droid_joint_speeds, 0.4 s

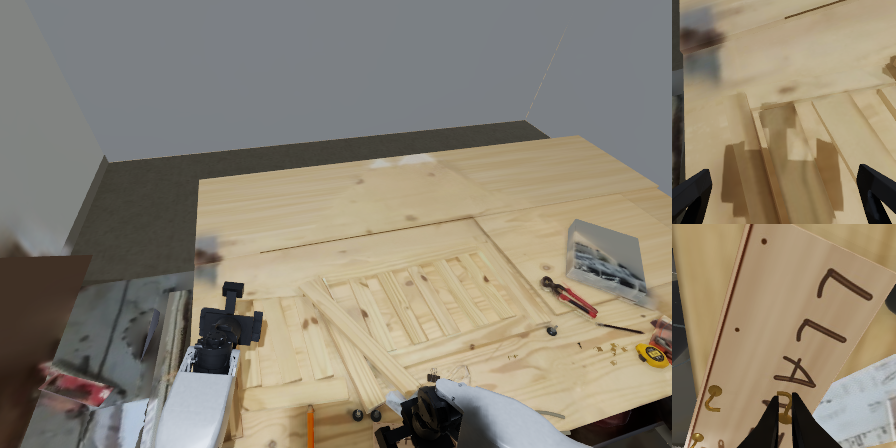R joints -14 -44 58 105 45 -33 73, 361 -146 41, 0 1 -100, 95 31 0, 8. L joints -6 8 -1 -98 0 41 0, 599 275 138, 79 6 -61, -2 -99 -13, 89. Torso joints -100. Base. Camera 155 60 866, 73 -3 -68, -1 -100 3

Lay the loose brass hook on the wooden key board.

[0.00, 0.02, 0.01, -0.02, 0.01, -0.01, -0.01, 1.00, 0.00, 0.00, 0.00, 0.00, 0.00, 0.00, 0.00, 0.01, 0.000, 0.000, 0.000, 0.000]
